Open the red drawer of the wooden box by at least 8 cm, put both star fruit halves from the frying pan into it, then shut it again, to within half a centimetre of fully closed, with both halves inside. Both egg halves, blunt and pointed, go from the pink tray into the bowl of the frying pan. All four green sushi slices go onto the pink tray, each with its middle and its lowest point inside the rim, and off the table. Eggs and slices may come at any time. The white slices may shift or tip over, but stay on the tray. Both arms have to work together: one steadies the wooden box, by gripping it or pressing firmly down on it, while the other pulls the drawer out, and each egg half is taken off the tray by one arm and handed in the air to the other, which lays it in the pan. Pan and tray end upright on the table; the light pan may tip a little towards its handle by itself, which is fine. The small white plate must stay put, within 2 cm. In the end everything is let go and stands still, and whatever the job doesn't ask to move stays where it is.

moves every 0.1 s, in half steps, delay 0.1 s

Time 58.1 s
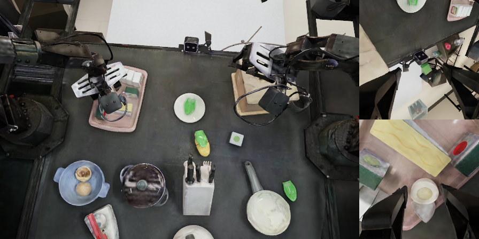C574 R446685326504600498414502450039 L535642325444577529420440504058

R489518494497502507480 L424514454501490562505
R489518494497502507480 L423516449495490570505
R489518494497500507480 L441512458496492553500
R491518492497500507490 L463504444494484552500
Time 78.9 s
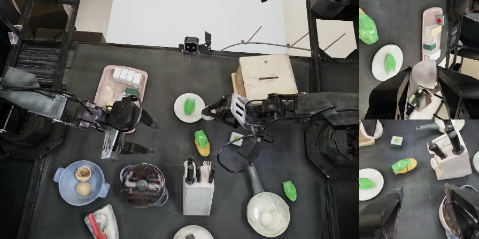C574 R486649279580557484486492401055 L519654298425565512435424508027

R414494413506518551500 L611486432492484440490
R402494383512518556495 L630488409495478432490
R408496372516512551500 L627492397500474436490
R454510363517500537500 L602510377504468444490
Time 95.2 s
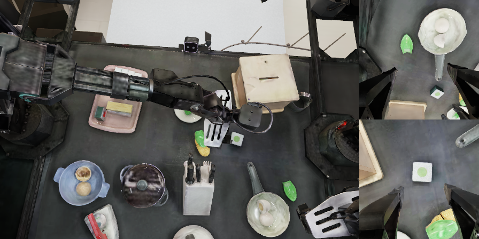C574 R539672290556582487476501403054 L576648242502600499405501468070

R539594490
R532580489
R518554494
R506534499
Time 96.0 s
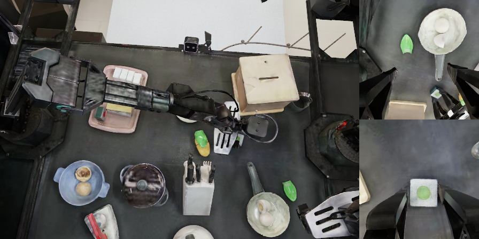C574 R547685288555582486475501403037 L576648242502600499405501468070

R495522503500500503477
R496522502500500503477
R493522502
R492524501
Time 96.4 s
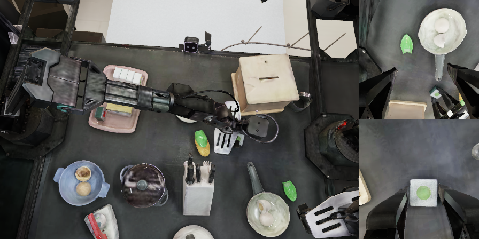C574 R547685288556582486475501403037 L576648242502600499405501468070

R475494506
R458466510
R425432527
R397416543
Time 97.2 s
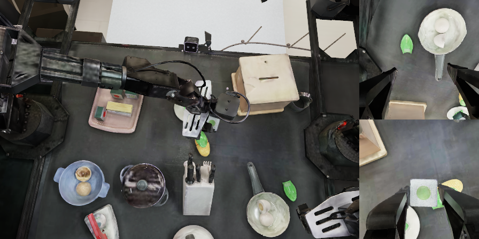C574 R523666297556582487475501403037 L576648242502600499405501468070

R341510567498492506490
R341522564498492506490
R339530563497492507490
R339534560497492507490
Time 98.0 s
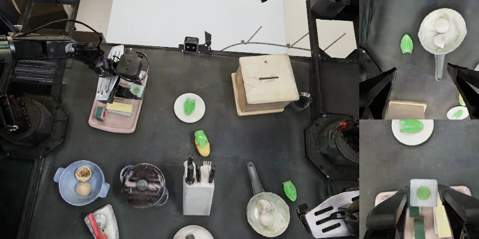C574 R470664320558581491479504402037 L576648242502600499405501468070

R363556533490494510490
R388554521488494508490
R436544500487498507490
R469534491488498506490
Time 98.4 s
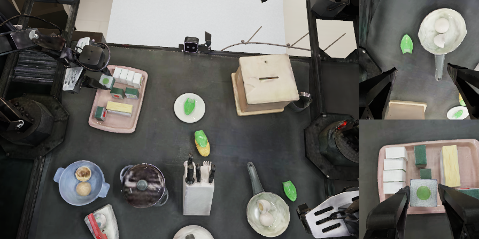C574 R448669328557582494482505402037 L576648242502600499405501468070

R487528484488500506490
R490526484488500506490
R490526484488500506490
R490526484488500506490
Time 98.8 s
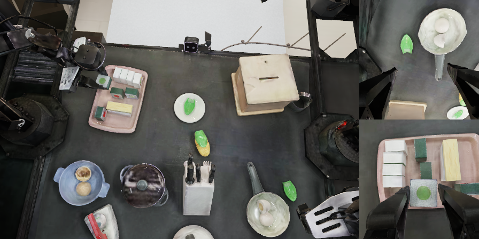C574 R447669328558581493482505402037 L576648242502600499405501468070

R490526484488498506490
R490526487488498506490
R490526487489498507490
R490526487489500507490
R490526487489500507490
R490526487488498506490
R490526487488498506490
R491526485488500506490
R484536482487500507490
R478546477487498507490
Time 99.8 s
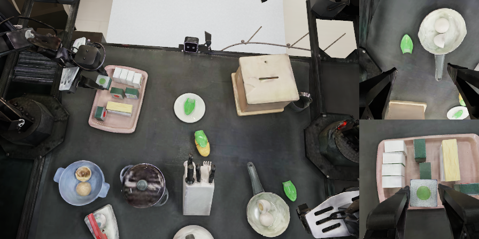C574 R447669328558581493482505402037 L576648242502600499405501468070

R473558476487496507490
R475564477489496507490
R478574480489498507490
R481580479488498506490
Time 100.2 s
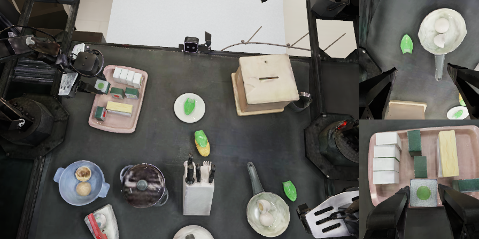C574 R445675326558581493481505402037 L576648242502600499405501468070

R483576479485496506490
R483568479485494506490
R485550480487496507490
R485534480487496507490
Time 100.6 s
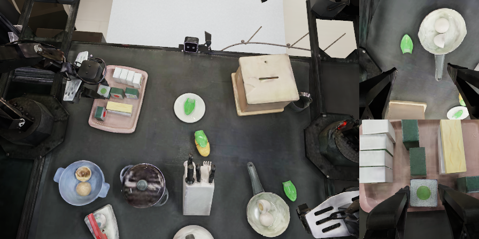C574 R444683326558581493481505402037 L576648242502600499405501468070

R485528480487498507514
R485526477487498507514
R485526477489498507511
R485524477489500507500
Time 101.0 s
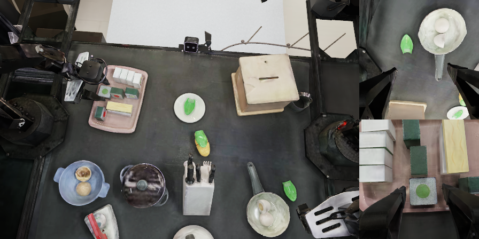C574 R444684326558581493482505402048 L576648242502600499405501468070

R486524479488500506500
R486524479488500506500
R488524477488500506500
R486494479488500506505
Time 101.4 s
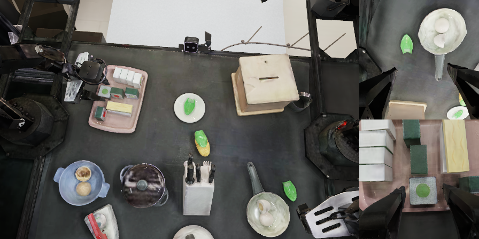C574 R444684326558581494483505402049 L576648242502600499405501468070

R483464479488500506505
R494422482490498510509
R504394488492498517507
R524382489497498526511
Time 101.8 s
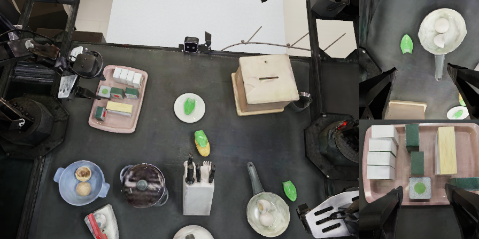C574 R444672325557582494486502401058 L576648242502600499405501468070

R536384490496498533508
R536408493499500530508
R527432498499498527500
R513472503497498520500
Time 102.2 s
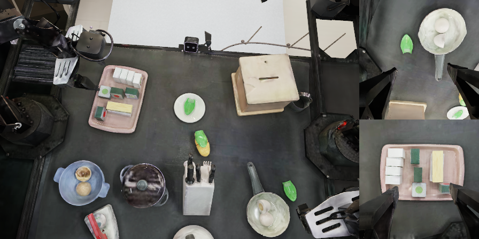C574 R450650324545589497489502401069 L576648242502600499405501468070

R506502502496500515500
R502518501495500509500
R502520501494500508500
R502522501494500508500
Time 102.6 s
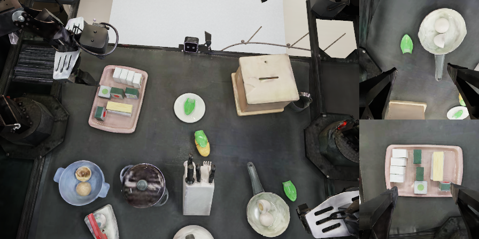C574 R451646325542591498489503401070 L576648242502600499405501468070

R500522500494500508500
R500522500494500508500
R500522500494500508500
R500522500494500508500
R500522500494500508500
R500518500495500506500
R500516500495500506500
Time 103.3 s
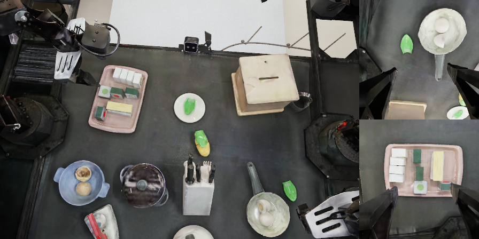C574 R451647325541591498489502401070 L576648242502600499405501468070

R500514500495500506500
R500514500495500506500
R500512500
R500512500
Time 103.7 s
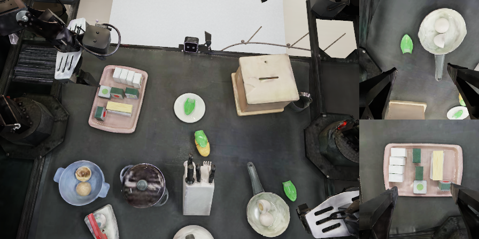C574 R451647325540591497489502401070 L576648242502600499405501468070

R500512500
R500512500
R500512500
R500508500
R500506500
hold
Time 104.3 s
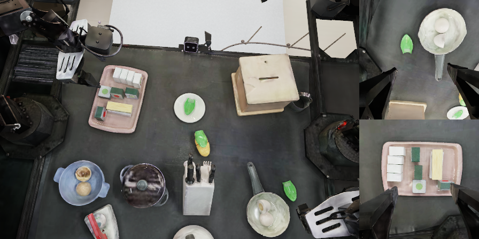C574 R451648325538592496489500401070 L576648242502600499405501468070

hold
hold
hold
hold
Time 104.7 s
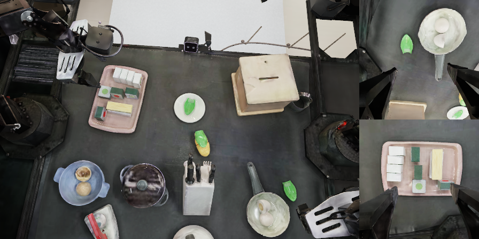C574 R451649325538592496489500401070 L576648242502600499405501468070

hold
hold
hold
hold
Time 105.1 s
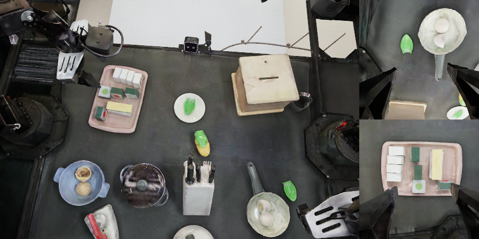C574 R451649324538592495489500401070 L576648242502600499405501468070

hold
hold
hold
hold
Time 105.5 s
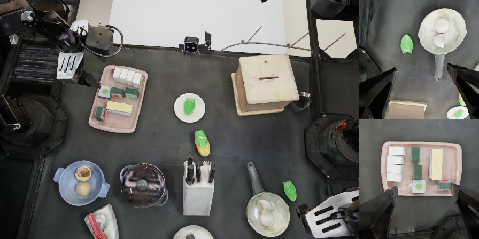C574 R451649324538592495489500401070 L576648242502600499405501468070

done
